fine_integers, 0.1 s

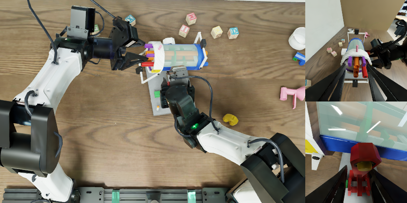R 365 -55 100, 86 14 -49, 17 -98 2, 43. L 407 39 207, 15 -92 -36, -98 -17 4, 48. Camera 40 33 856, 32 -3 -95, 0 -100 4
36540,-5516,10046,-26439,-2441,-15446,4350,40695,3935,20697,16302,-13348,10835,4832

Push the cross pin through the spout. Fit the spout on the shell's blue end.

35136,-5743,10856,-26478,-2331,-15470,4390,40735,5814,23227,16342,-13322,11123,4878
